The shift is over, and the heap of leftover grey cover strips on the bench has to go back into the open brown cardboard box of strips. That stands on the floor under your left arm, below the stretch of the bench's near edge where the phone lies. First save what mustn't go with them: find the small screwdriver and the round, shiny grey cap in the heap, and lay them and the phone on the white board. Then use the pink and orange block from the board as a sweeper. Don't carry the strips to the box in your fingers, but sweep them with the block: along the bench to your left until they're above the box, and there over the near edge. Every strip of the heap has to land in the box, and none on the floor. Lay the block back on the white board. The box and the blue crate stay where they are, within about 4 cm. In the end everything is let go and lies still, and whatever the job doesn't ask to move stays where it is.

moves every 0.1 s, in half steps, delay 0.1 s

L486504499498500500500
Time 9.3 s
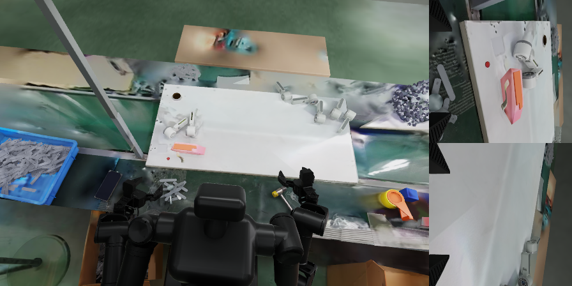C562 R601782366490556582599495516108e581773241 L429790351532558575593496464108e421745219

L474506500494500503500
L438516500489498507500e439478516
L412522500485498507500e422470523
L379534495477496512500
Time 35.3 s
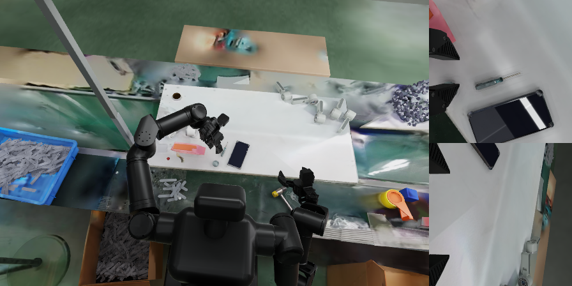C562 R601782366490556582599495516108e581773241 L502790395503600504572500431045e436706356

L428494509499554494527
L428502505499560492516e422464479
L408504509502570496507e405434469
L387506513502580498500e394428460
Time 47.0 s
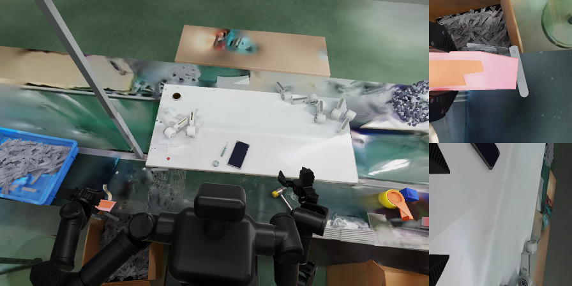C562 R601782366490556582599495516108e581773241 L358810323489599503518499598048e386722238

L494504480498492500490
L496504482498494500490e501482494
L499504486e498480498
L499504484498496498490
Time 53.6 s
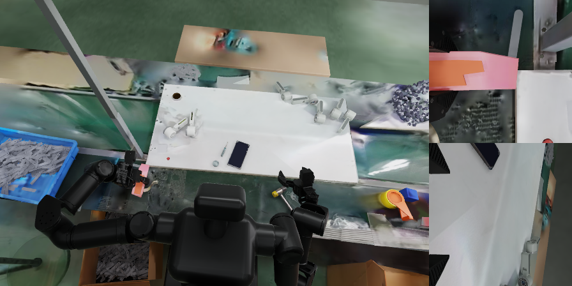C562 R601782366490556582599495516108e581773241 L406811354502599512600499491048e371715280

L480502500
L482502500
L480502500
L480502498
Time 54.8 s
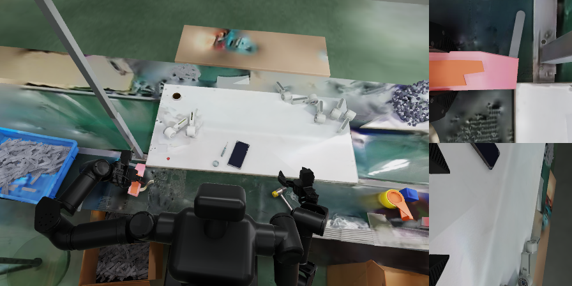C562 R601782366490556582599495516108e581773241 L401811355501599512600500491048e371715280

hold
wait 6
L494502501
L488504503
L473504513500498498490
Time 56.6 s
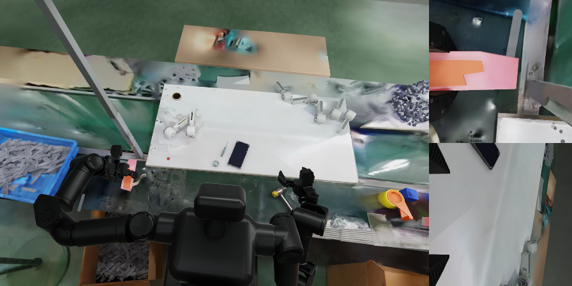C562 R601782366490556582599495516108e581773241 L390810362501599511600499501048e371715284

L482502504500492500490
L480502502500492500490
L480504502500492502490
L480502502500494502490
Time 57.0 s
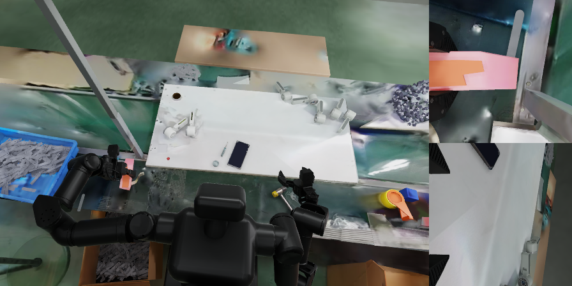C562 R601782366490556582599495516108e581773241 L387810362501599512600498505048e371715284

L480502500500494502490
L480502500500492500490
L480502500500492500490
L484502500
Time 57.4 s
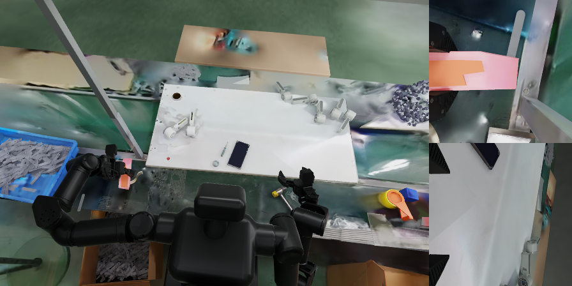C562 R601782366490556582599495516108e581773241 L385811363501599512600498509048e371715283

L490502497
L492502497
L494502497
L500500500
hold
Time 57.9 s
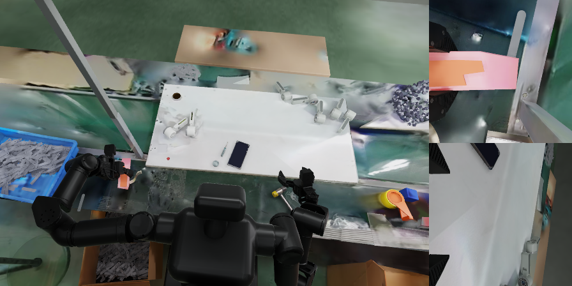C562 R601782366490556582599495516108e581773241 L384811363500599512599498511048e371715283

hold
hold
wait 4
L502488500
L502474500
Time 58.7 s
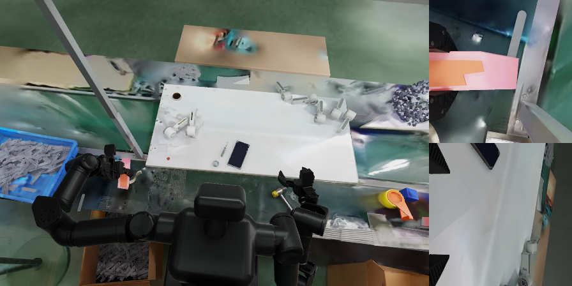C562 R601782366490556582599495516108e581773241 L384811363500599512599499511048e371715283

L483464512502488500490
L464462525502476500490
L439476532500460500490
L427488539500448500490
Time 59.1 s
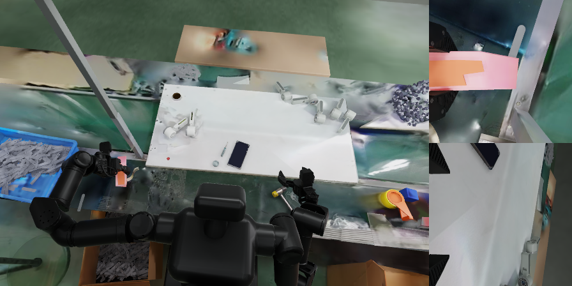C562 R601782366490556582599495516108e581773241 L380805365499599511597498523048e371714284

L423498539498444502490
L428500543498444502490
L442500548498444502490
L451498551500444502490
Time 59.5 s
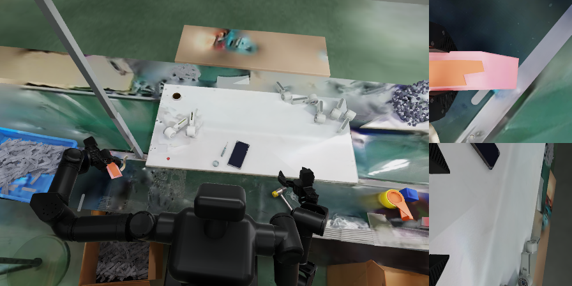C562 R601782366490556582599495516108e581773241 L366804374495600508580499559048e372714290

L469498555500448500490
L477500556500446500490
L489500559500446500490
L495500559500446500490
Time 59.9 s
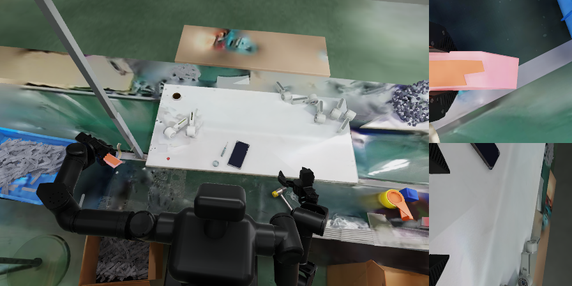C562 R601782366490556582599495516108e581773241 L360804385492600505550500586048e373714298

L499500558500448500490
L499502554500452502490
L498518540500470502490
L498534526500488500490
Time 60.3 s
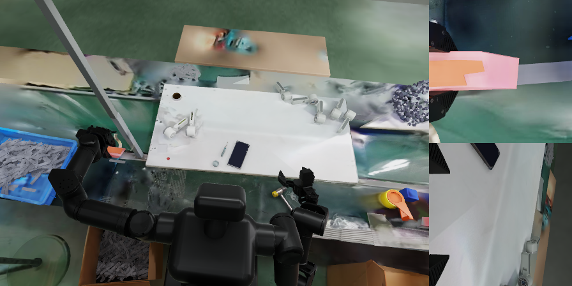C562 R601782366490556582599495516108e581773241 L360805396490600502518500598048e377715309

L493532509500494500490
L494524503
L496510502
L500504500
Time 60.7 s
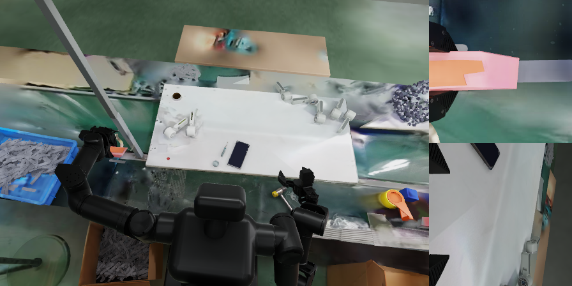C562 R601782366490556582599495516108e581773241 L360810399490599502514500599048e379716314

hold
hold
L508502497
L514502495
L531502489
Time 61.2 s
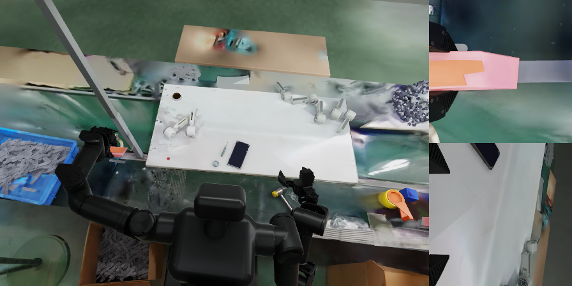C562 R601782366490556582599495516108e581773241 L360810399490599502513499599048e378716313

L547502484
L544502472
L533502463498506498490
L511502451498514498490
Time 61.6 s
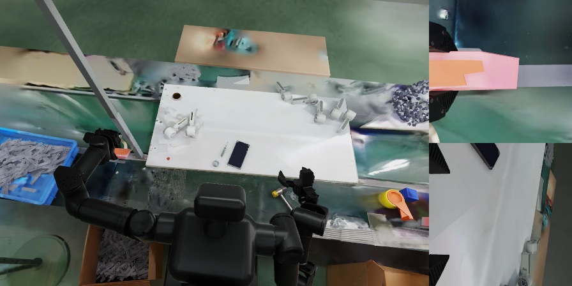C562 R601782366490556582599495516108e581773241 L366810395490599503513499599048e377716309

L497502444498522500490
L484502437498526500490
L482504435500530498490
L474504432500524498490
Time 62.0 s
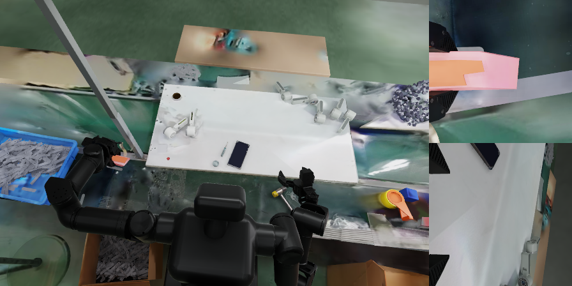C562 R601782366490556582599495516108e581773241 L365810384490599504530499595048e373715298

L469504427498518500490
L477504450498510500490
L477504450498504500490
L470502439498504500490
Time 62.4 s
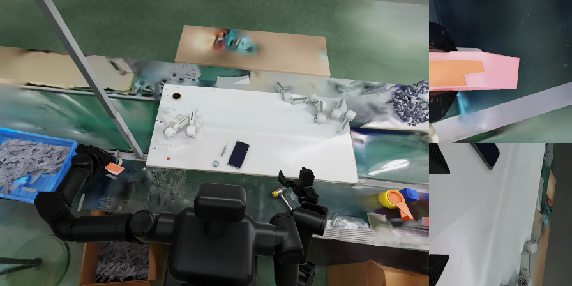C562 R601782366490556582599495516108e581773241 L361810373491599506541498591048e371715287

L471502448
L473504450498496500490
L470504441498494500490
L473504446498494502490
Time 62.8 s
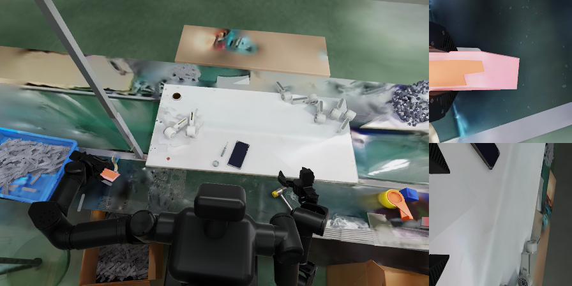C562 R601782366490556582599495516108e581773241 L356810364492599505541498591048e371714279

L477504446498488500490
L474502436498480500490
L477504450498484500490
L488504455498482500490
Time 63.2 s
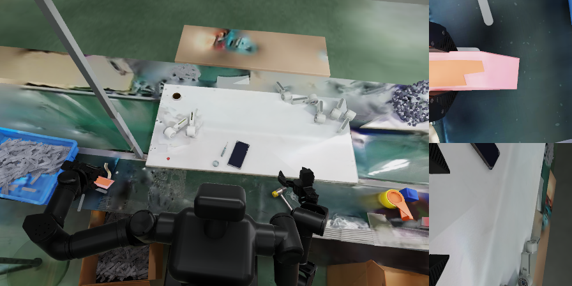C562 R601782366490556582599495516108e581773241 L350810353491599504532499595048e372713269

L487504447498474500490
L485504429498474500490
L489504429498478498490
L493504428498486498490
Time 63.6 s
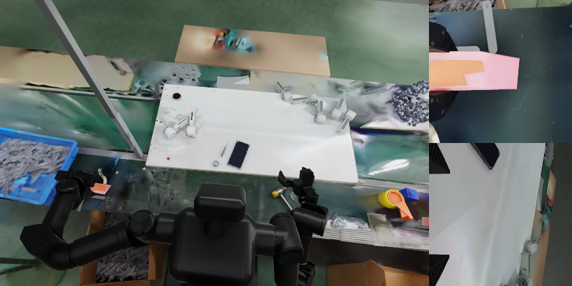C562 R601782366490556582599495516108e581773241 L347810343490599503516499599048e374713261

L495504430498494500490
L496506436
L497506444
L498506452e515506466
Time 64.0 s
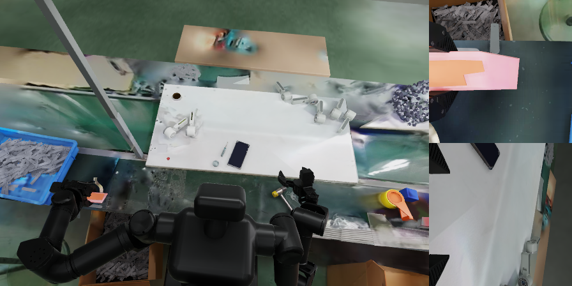C562 R601782366490556582599495516108e581773241 L346810331490599503511498599048e378712251

L498506456e513508471
L499504466
L499504468498498498490
L499504472
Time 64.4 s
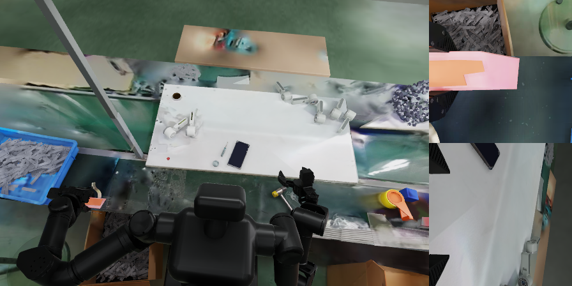C562 R601782366490556582599495516108e581773241 L345810325490599503511498599048e380712246

L500502476
L500502482
L500502484
L500502482
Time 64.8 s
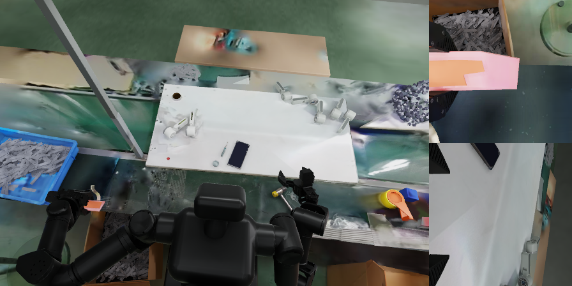C562 R601782366490556582599495516108e581773241 L345811321490599502510499599048e381712244

L500502482
L499502486
L499502490
L499502494
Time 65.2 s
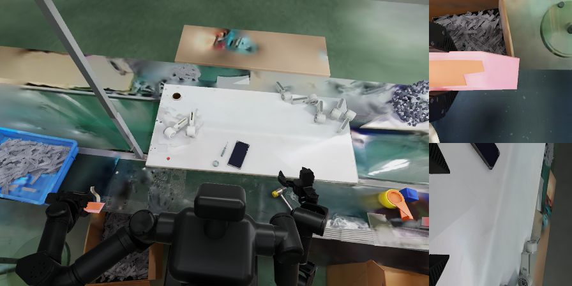C562 R601782366490556582599495516108e581773241 L345811320490599502511499599048e382711242

L499504494
L500504496
L500500500
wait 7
L500488500
L500474500
L513448507502506500490
L525428512502512502490
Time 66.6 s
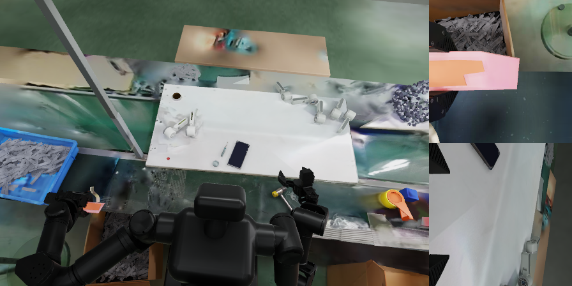C562 R601782366490556582599495516108e581773241 L346808319491600501511500599048e382710242

L552442523502532502490
L575466533502550502490
L588482536502556500490
L588484534502556500490
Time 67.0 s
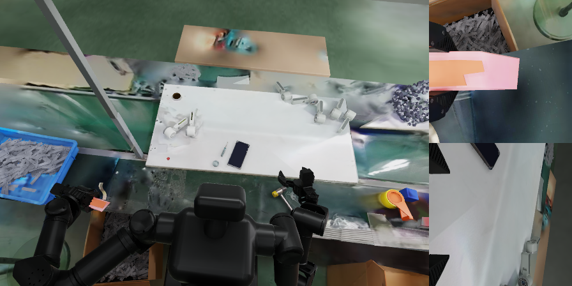C562 R601782366490556582599495516108e581773241 L358799323491600504536499593048e384707240

L588484536502556502490
L588484536502556502490
L588484536500556500490
L588484536500556500490
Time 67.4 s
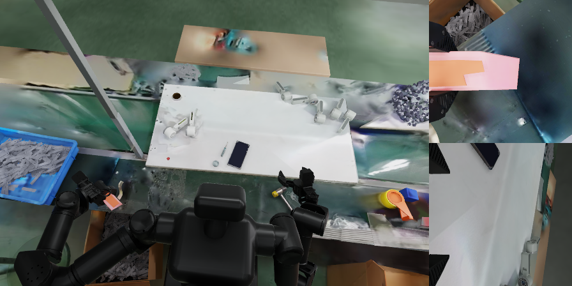C562 R601782366490556582599495516108e581773241 L376796329493599508570499571048e382706243

L588484536502556502490
L588486534502556502490
L588484536502556500490
L588484538502556500490
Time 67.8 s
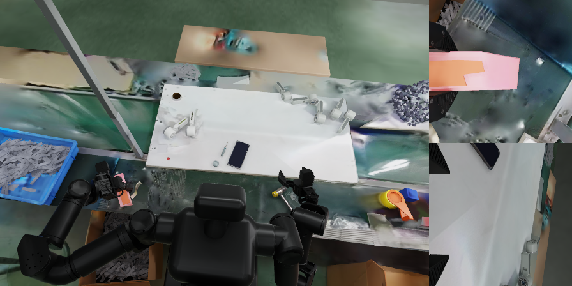C562 R601782366490556582599495516108e581773241 L394794336497600509592500538048e377707253

L586484540502556500490
L586484540502556500490
L583486546504556502490
L583488550504556502490
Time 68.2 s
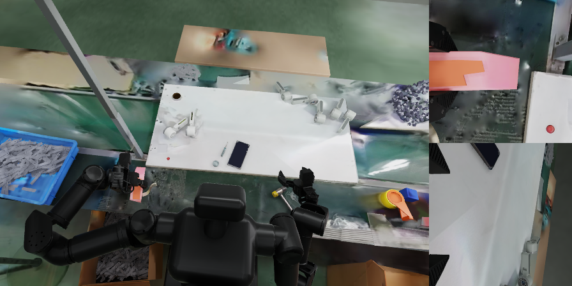C562 R601782366490556582599495516108e581773241 L412792343501600510600499498048e372709269

L579488555502556500490
L572488560502556500490
L568490566502554500490
L567490568502554500490
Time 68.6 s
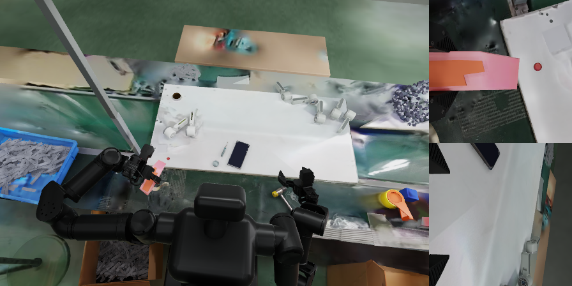C562 R601782366490556582599495516108e581773241 L429791353505599509591499458048e373711293

L563490574504554500490
L561490577504554500490
L561490577502554500490
L563492574502554500490
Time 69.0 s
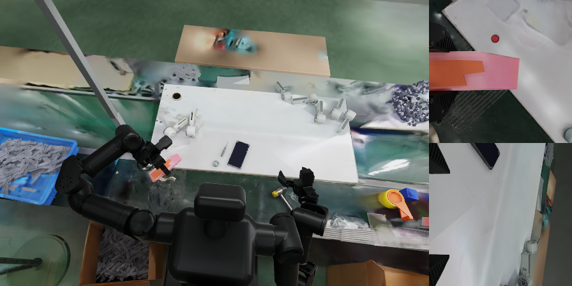C562 R601782366490556582599495516108e581773241 L441790367508599507567500426049e380712317

L565492574502556500490
L569492576502562502490e550458566
L578490581502570502490e559444569
L574490581500576504490e565442568
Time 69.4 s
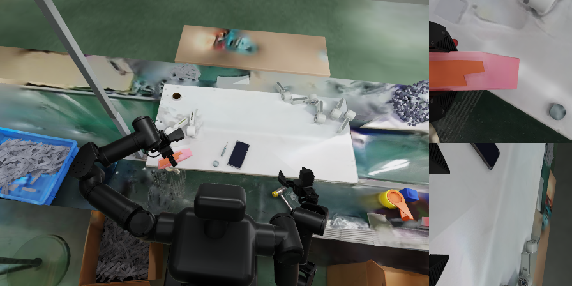C562 R601782366490556582599495516108e581773241 L453790380512599505539500408049e389710330

L562500581501572506490e568456562
L547510574501558506490
L531538557500532502490
L522560542500512500490
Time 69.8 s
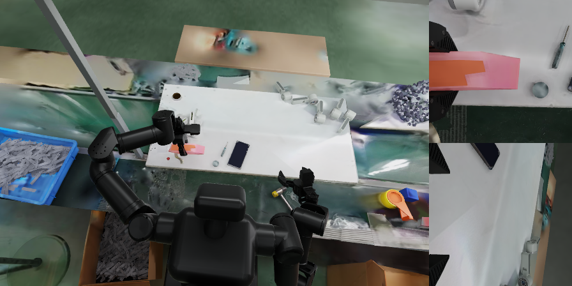C562 R601782366490556582599495516108e581773241 L466792395511599500493501400049e401704341

L508560519
L501544508
L499524506502500500528
L500512504502500500528
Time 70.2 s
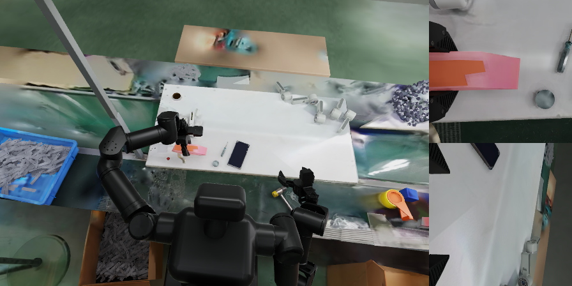C562 R601782366490556582599495516108e581773241 L468802398511599499490500400050e406708345

L501500506502500500522
L501498506502500500509
L501496506
L500496504
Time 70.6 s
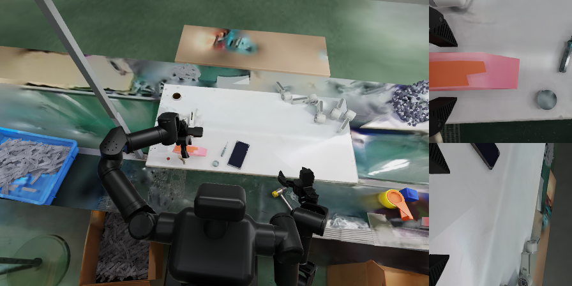C562 R601782366490556582599495516108e581773241 L468803398511599499490500401074e406709345

L500496504
L500496504
L501496506
L501496506
L500498504
L500498504
L500498504
L500496504
L500496504
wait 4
L500488502
L500476500
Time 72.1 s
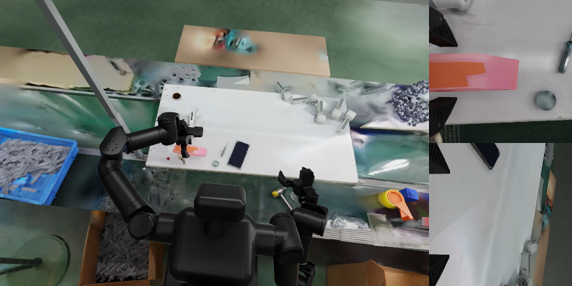C562 R601782366490556582599495516108e581773241 L468803399511599500490501401075e406708345

L498444498
L497418494
L493408489
L486412477
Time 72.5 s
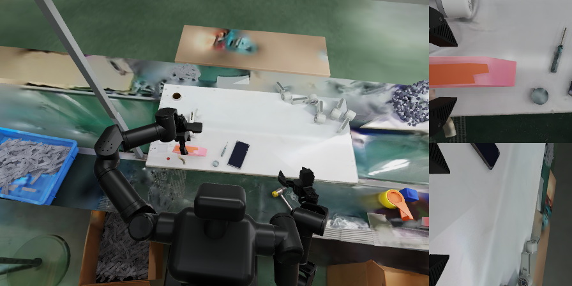C562 R601782366490556582599495516108e581773241 L467791398511599500490501401075e404703343

L486438479
L491462487
L495486490
L499496494
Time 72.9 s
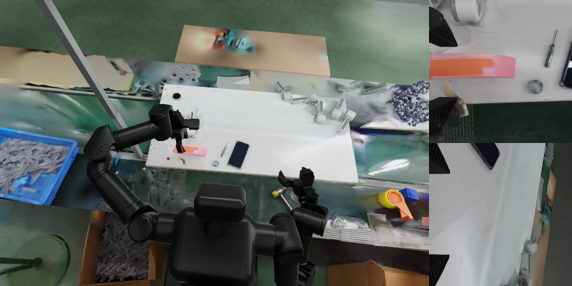C562 R601782366490556582599495516108e581773241 L465779395511599500490502401075e400698340

L500502496
hold
hold
hold
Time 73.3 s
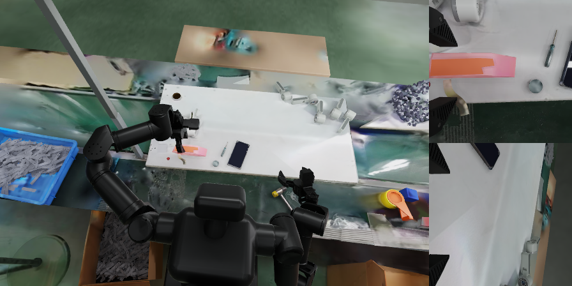C562 R601782366490556582599495516108e581773241 L465779395511599500490502401075e400698339

hold
hold
hold
hold
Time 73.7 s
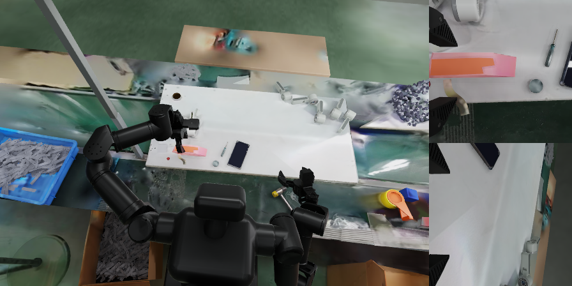C562 R601782366490556582599495516108e581773241 L465779395511599500490501401075e400698339

hold
hold
hold
hold
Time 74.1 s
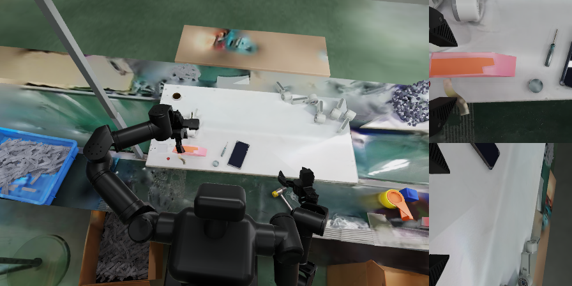C562 R601782366490556582599495516108e581773241 L465779395511599500490501401075e400698339

hold
hold
hold
hold
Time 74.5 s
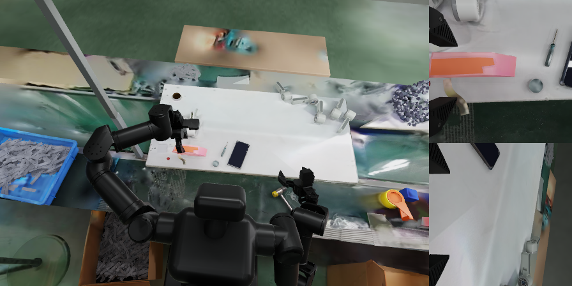C562 R601782366490556582599495516108e581773241 L465779395511599500490501401075e400698339

done
